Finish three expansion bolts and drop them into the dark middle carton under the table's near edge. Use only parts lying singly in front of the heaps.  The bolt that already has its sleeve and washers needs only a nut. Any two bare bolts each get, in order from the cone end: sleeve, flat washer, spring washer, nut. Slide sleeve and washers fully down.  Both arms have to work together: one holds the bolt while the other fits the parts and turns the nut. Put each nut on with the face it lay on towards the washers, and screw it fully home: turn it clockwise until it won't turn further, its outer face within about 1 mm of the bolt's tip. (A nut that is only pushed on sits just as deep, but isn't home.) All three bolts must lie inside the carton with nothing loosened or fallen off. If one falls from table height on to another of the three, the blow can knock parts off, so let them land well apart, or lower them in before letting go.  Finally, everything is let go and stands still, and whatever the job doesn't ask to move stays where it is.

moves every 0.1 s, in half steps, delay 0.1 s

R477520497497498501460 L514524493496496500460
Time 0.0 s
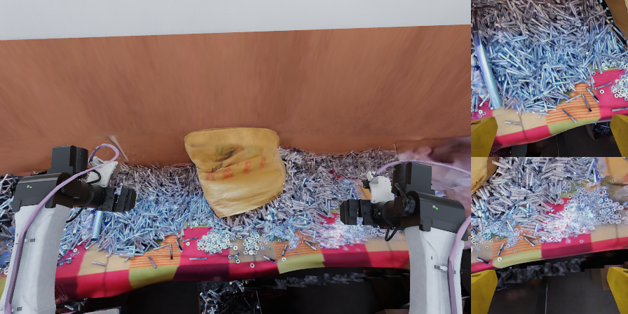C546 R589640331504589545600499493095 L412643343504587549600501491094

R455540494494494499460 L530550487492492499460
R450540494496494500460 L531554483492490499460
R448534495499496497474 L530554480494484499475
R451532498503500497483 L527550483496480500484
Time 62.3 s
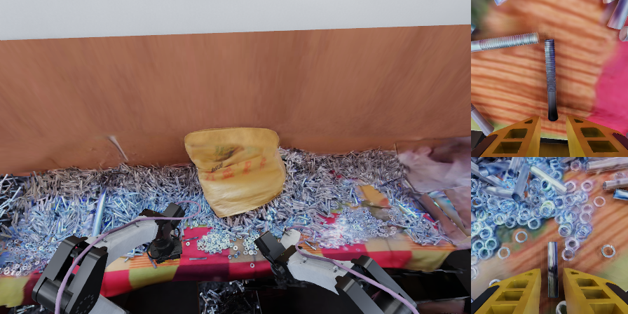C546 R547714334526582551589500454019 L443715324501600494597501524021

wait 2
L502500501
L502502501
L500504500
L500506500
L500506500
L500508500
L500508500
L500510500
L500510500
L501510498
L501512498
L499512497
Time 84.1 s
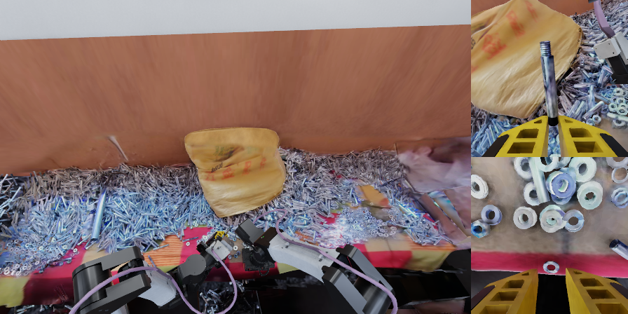C546 R516713322489599507599510511024 L492690340548514587576543451008

L499506497
L501504498
hold
hold
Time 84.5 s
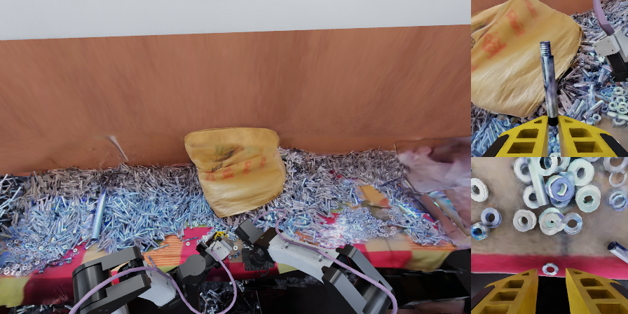C546 R516713322490599508599509511024 L492690339548514587575544451008

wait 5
R496504500506500496500
R492508499511500494500
R494510499509502493500
R499510502506502496500
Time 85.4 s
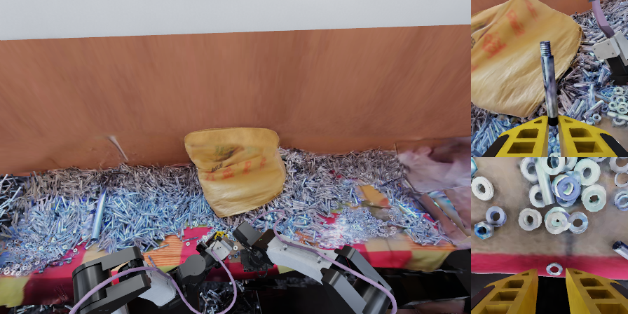C546 R515713322491599511599508512024 L492690339548514587575544451008

R506510507503504497500
R507510505
R507512503
R506512502
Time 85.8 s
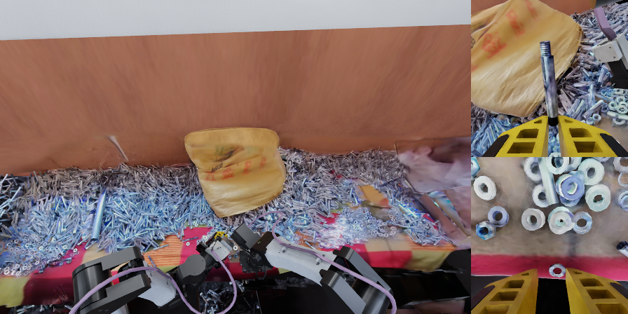C546 R515714322492599513599507512024 L492690339548515587575544451008

R506512502
R506512502
R506510502
R506510501
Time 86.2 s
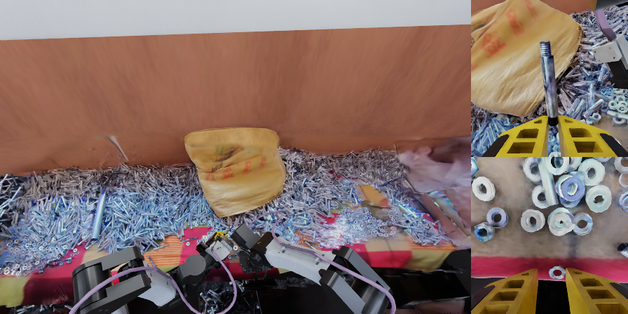C546 R515714322492599513599507512024 L492690339548515586575544451008

R506508501
R504506500
R504504500
R503504499
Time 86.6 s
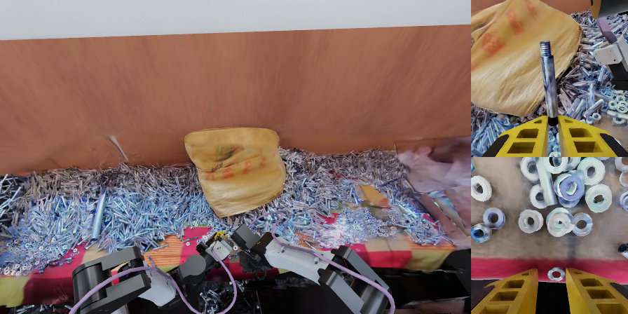C546 R515715322492599513599506512024 L492690339548515586575544451008

R503504499
R503504499
R503504499
R503504499
R503504499
R503504499
R503504499
R503504499
R504504500499500497486
R503504499499500497486
R501504498498500499491
hold
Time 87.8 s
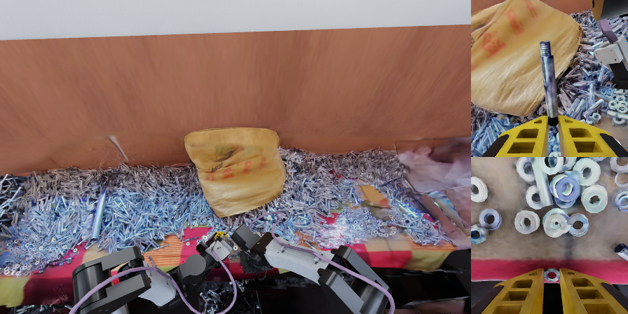C546 R515715322493599514599505511013 L492690339548515586575544451008

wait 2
R497498501499500502506
R499494502
R497492501
R497488501
R497488501499500502490
R497488501
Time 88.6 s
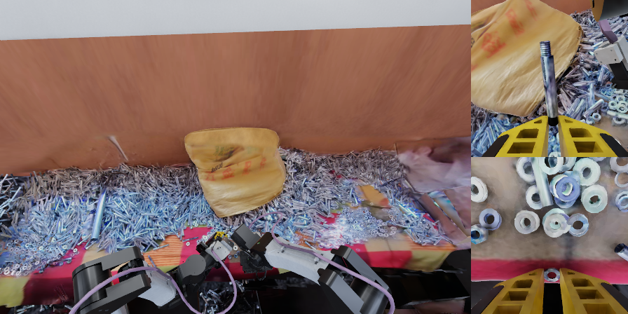C546 R515715322493599514599505511013 L492690339548515586575544451008

R497488501
R497488501
R497488501
R497488503
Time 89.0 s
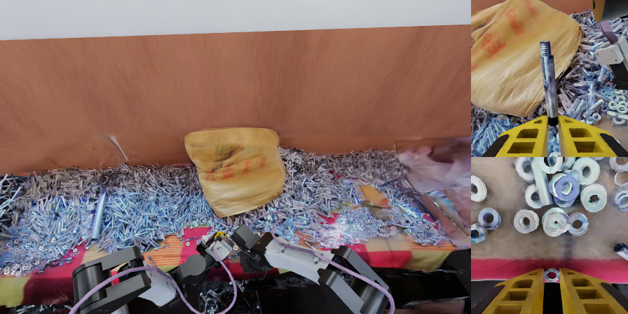C546 R515715322494599513599505511013 L492690340548515586575544451008

R496490505
R496490505
R497494503
R497494503
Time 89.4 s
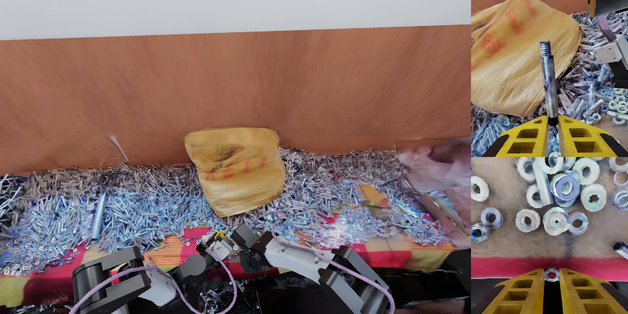C546 R515714322493599513599505511013 L492690340548515586575544451008

R497494503
R497494503
R499496502
R499496502
R499496502
R499496502
R499496502
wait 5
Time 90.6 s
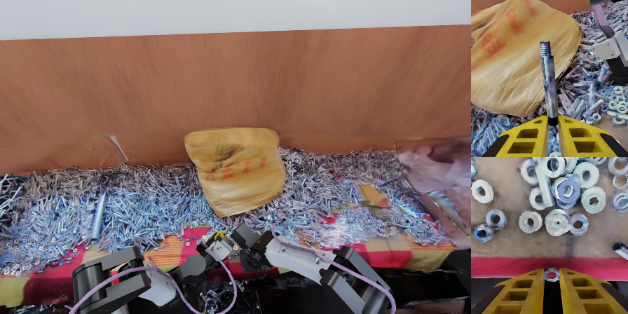C546 R515714322493599513599506511013 L492690340548515586575544451007

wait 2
R500492500
R500482500
R500448500498496504490
R500420500495494507490
R501384498493490512490
R502368490487486514490
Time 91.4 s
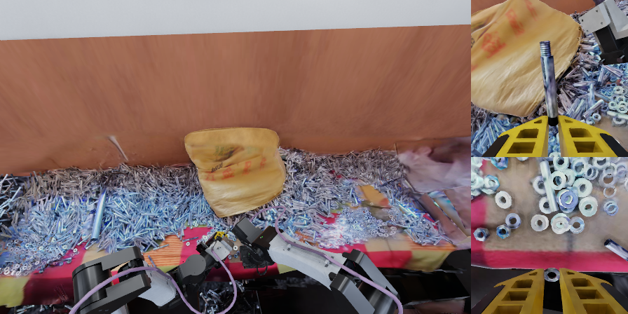C546 R514705324488598514599510511013 L492690340548515586575544451008

R501372494483482514490
R498384499478480515490
R485410526477478514490
R472434545475476513490
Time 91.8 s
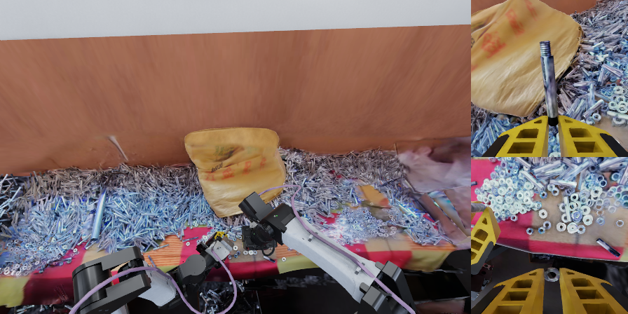C546 R512680330475596514596522515013 L492690340548515586575544451007

R464470548474476511490
R467494532475478509490
R474502511475480507490
R476502505480482507490
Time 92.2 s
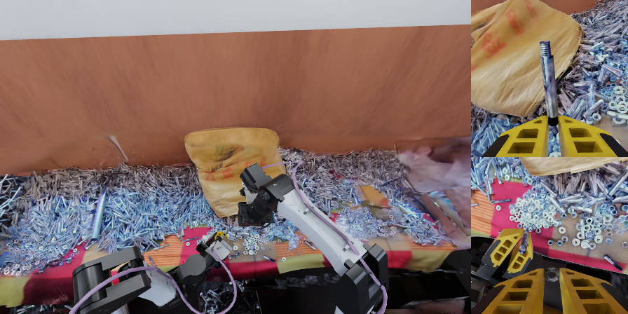C546 R507670341467594506593531520013 L492690340548515586575544451007

R482506501485486504490
R480518496484486506490
R478524491484488506490
R473526493486488507490
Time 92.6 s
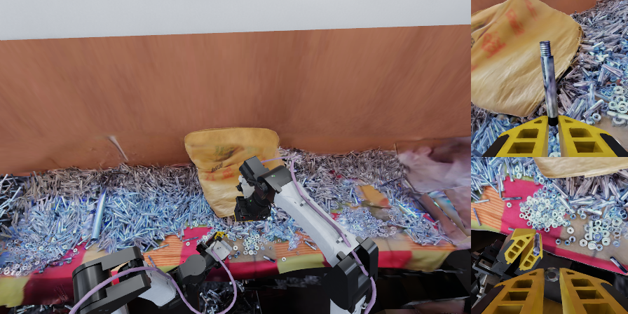C546 R505668342463593501590536523013 L492690340548515586575544451007

R472526494488488508490
R476522496489490506490
R475524493491490507490
R475526492491490507490
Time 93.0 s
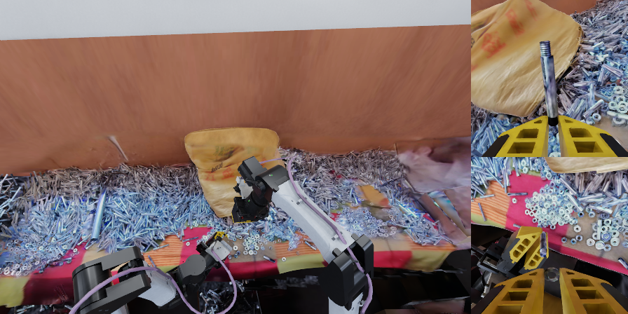C546 R502669342460592496589540524013 L492690340548515586575544451007

R476528490491490507490
R479530493491492505490
R483530495492492503490
R485530496493494501490
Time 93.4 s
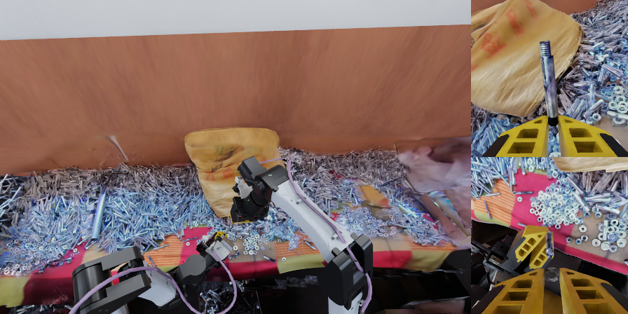C546 R501669341457590495587543525013 L492690340548515586575544451007

R486530496493494501490
R486530496494494499490
R489530495494494499490
R491528496494494499490
